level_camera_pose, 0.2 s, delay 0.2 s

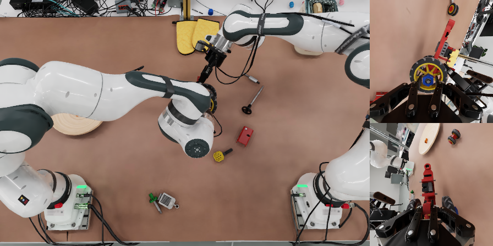R 47 883 510, -49 65 -58, 15 72 67, 17. L 72 868 408, 12 69 71, -25 -67 70, 44. Camera 1045, -1 93 36, 100 1 0
R512721377451565442515572567017 L518717352512569571475433570044

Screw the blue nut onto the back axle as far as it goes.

R513722380450565443516572568000 L517716351512569571475432569044
